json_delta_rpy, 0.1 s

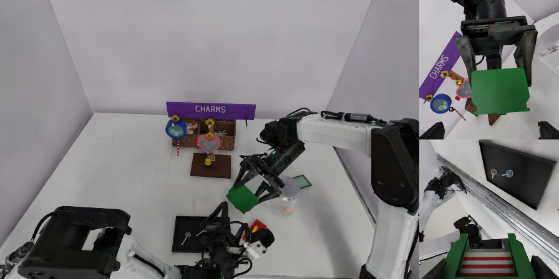R 222 -114 160, -48 70 -53, -14 -66 -74, 74. L 145 -76 161, 96 -29 5, -14 -60 -78, 89. Camera -163 -11 691, 75 0 -67, 2 -100 2

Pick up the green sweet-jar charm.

{"right": {"grip": 0.73}, "left": {"grip": 0.96}}
